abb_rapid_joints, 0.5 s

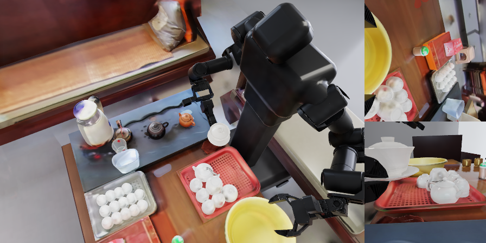R joints 20 -18 -11 -112 -75 88 19, 206 -70 141, 10 94 -31, -2 -31 -95, 4. L joints 38 9 58 -140 7 41 -69, 262 434 273, 76 -32 -57, -39 -92 -1, 94. Camera 636 484 1223, -22 -50 -83, -91 41 0
T_ROB_R: MoveAbsJ [20.2,-18.2,-11.0,-111.8,-75.3,87.7,19.0], vmax, fine, tool0;
T_ROB_R: g_MoveTo 3.6;
T_ROB_L: MoveAbsJ [38.1,9.3,57.8,-140.4,7.1,40.8,-69.0], vmax, fine, tool0;
T_ROB_L: g_MoveTo 94.4;

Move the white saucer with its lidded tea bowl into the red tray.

T_ROB_R: MoveAbsJ [13.1,-14.3,9.5,-102.4,-68.3,75.2,17.2], vmax, fine, tool0;
T_ROB_R: g_MoveTo 0.0;
